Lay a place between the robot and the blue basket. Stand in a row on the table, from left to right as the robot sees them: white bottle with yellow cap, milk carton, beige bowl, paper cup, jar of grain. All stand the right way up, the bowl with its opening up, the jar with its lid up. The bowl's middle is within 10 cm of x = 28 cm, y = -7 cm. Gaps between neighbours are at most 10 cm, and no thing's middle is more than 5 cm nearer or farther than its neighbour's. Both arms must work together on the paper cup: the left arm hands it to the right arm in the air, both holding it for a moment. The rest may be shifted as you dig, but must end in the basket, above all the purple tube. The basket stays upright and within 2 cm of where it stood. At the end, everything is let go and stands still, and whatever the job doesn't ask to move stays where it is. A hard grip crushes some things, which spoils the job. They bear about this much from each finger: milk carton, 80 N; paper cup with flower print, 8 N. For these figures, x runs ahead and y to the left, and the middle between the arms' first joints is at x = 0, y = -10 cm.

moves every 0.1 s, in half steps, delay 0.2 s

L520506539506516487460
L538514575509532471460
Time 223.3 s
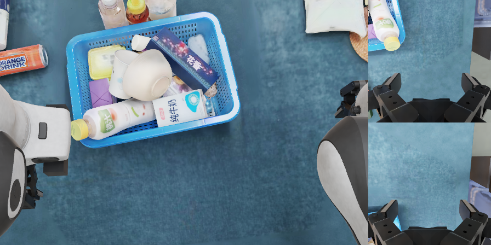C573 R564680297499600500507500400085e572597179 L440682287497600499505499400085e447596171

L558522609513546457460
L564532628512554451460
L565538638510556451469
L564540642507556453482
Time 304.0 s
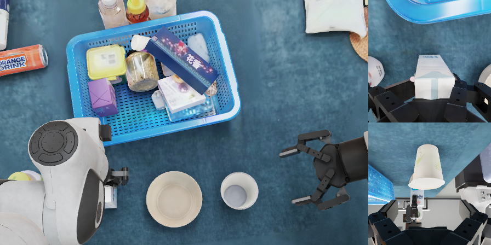C573 R547722289415549483519499402085e575591238 L456740290504600499600496506042e448589218

L507510511
L507508513
L507508513
L507508511500496496524
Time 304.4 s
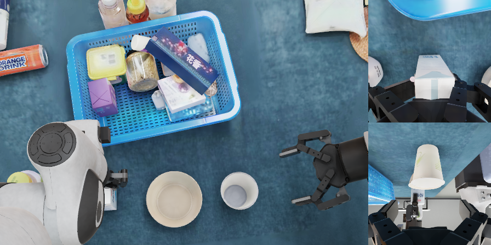C573 R547722289415549483519499402085e575591238 L456741289505600498600496506042e448589220

L507508511500496496524
L507508511500496496524
L507508509500496498514
L507510507
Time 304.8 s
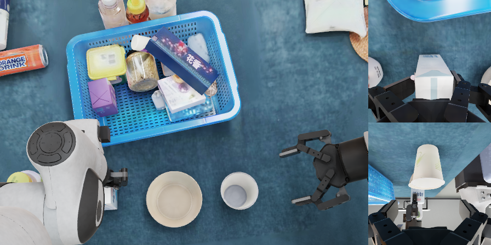C573 R547722289415549483519499402085e575591238 L456741290505600499600495506064e448589220

L506510505
L506512505
L504512504
L504512504
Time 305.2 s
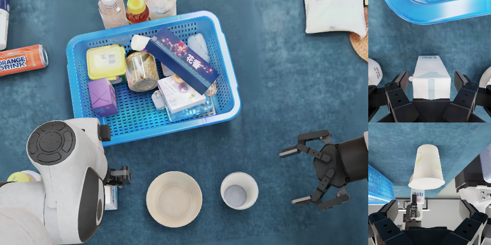C573 R547722289415549483519499402085e575591238 L456741290505600499600495506066e448589221

L504512504
L504512504
L506512505
L506510505
L504508502
L504506502
L502502502
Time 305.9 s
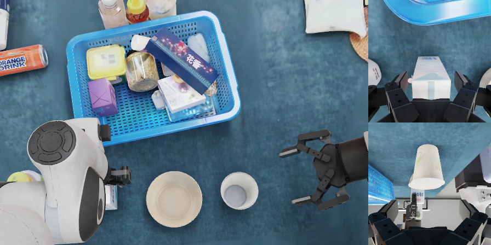C573 R547722289415549483519499402085e575591238 L456742290505600499600495507066e448589222

hold
hold
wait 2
L500470502500500498509
L498440502500500500509
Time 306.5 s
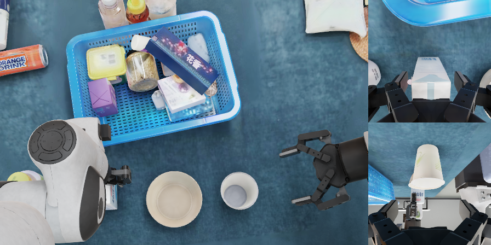C573 R547722289415549483519499402085e575591238 L456742291506600499600495507066e448589222

L503408508500500500507
L507378511
L526368535
L542368557
